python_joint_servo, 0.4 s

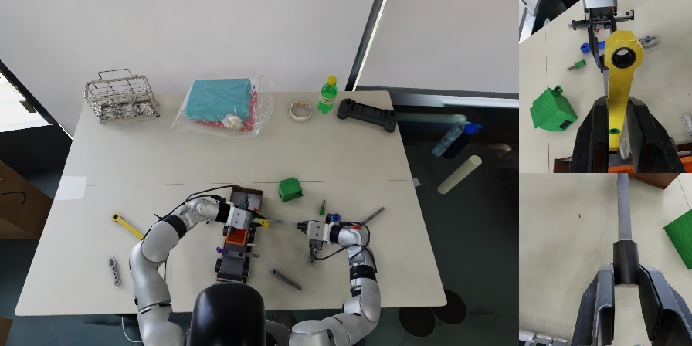R joints -28 -53 18 33 11 -23 61, 328 -190 37, 42 69 -59, 89 -21 40, 18. L joints -92 37 -113 34 -68 -39 -43, 319 -55 120, -6 -89 -45, -86 28 -43, 14. Camera -5 -37 995, 48 -2 -88, -3 -100 1
right.servo_j([-0.492, -0.928, 0.313, 0.574, 0.197, -0.399, 1.063])
right.gripper.move(0.018)
left.servo_j([-1.608, 0.646, -1.979, 0.601, -1.181, -0.683, -0.748])
left.gripper.move(0.014)

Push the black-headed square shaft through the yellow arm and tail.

right.servo_j([-0.492, -0.911, 0.312, 0.556, 0.199, -0.398, 1.048])
right.gripper.move(0.000)
left.servo_j([-1.608, 0.644, -1.979, 0.603, -1.181, -0.684, -0.751])
left.gripper.move(0.000)
